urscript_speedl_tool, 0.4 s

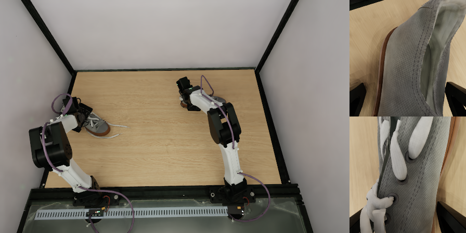R 119 936 635, 31 83 47, -4 50 -86, 67. L -508 945 538, -29 80 52, 47 -35 81, 92. Camera 978, 0 87 50, 100 1 0

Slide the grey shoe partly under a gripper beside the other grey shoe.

speedl(in_tool([0.000, 0.000, 0.000, 0.00, 0.00, 0.00]), a=5) # right
rq_move(183) # right
speedl(in_tool([-0.001, 0.001, 0.000, 0.00, 0.00, 0.00]), a=5) # left
rq_move(154) # left
